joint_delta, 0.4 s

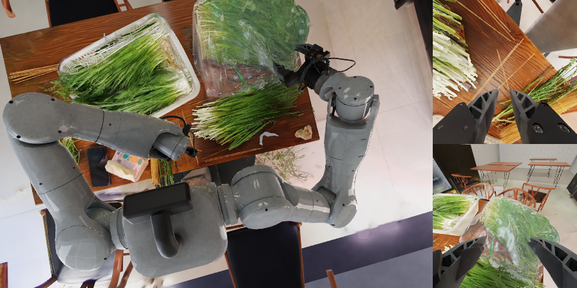R joints -127 -43 152 -122 36 53 52, 358 -403 268, 75 31 -58, 39 -92 1, 79. L joints 162 82 -141 -127 -52 47 -23, 185 -2 52, -1 0 -100, -70 71 0, 20. Camera 131 -125 1019, 2 -1 -100, -23 -97 0

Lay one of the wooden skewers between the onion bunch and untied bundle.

L560430493488364587646501
